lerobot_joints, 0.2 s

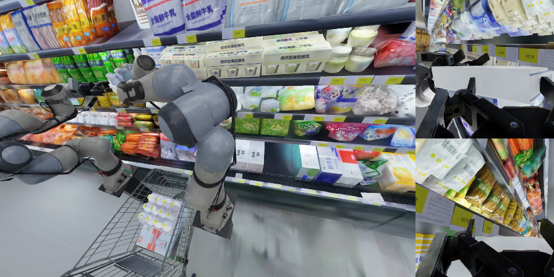R joints 89 -17 -31 -129 11 167 -25, 359 174 -4, 29 74 -60, -94 34 -3, 88. L joints 15 -60 17 -159 -66 101 91, 333 312 25, 50 -84 -19, 84 53 -13, 88. Camera -230 -561 442, 55 34 -76, 33 -93 -18
{"right_j1.pos": 88.9, "right_j2.pos": -16.9, "right_j3.pos": -31.2, "right_j4.pos": -129.0, "right_j5.pos": 10.9, "right_j6.pos": 166.6, "right_j7.pos": -25.5, "right_grip.pos": 100, "left_j1.pos": 15.5, "left_j2.pos": -59.8, "left_j3.pos": 17.5, "left_j4.pos": -159.4, "left_j5.pos": -65.9, "left_j6.pos": 101.1, "left_j7.pos": 91.2, "left_grip.pos": 100}

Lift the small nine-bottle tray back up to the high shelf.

{"right_j1.pos": 85.2, "right_j2.pos": -15.9, "right_j3.pos": -25.1, "right_j4.pos": -129.6, "right_j5.pos": 6.1, "right_j6.pos": 171.4, "right_j7.pos": -20.1, "right_grip.pos": 100, "left_j1.pos": 15.8, "left_j2.pos": -67.2, "left_j3.pos": 17.9, "left_j4.pos": -161.7, "left_j5.pos": -65.1, "left_j6.pos": 98.0, "left_j7.pos": 91.0, "left_grip.pos": 100}
